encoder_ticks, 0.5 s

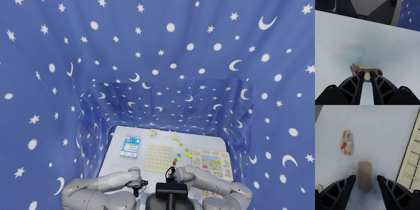R joints -57 -41 22 -131 -23 54 72, 211 -54 51, -2 25 -97, 96 28 5, 41. L joints 45 -15 -5 -143 42 -11 -75, 177 185 51, 1 0 -100, -12 99 0, 10. Camera -58 62 1242, 64 2 -77, 5 -100 2
1397,1586,2301,555,1784,2668,2863,41,2557,1883,1991,426,2528,1919,1190,10

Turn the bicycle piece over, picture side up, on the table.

1374,1589,2308,567,1798,2641,2837,43,2568,1877,1994,434,2543,1920,1197,3
